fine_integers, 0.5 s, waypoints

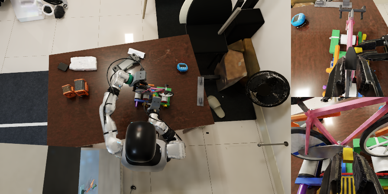R 313 -48 117, 95 -3 -31, -10 -97 -22, 14. L 354 -2 198, -10 -80 -59, -99 13 -2, 18. Camera 1 -12 1078, 31 2 -95, 1 -100 -1
31347,-4757,11673,-24265,3217,-17757,1374,35380,-182,19849,15229,-17575,7916,1787

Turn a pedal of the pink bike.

30818,-6298,8291,-25048,3263,-17480,0,35132,-61,18614,15471,-17641,7465,0
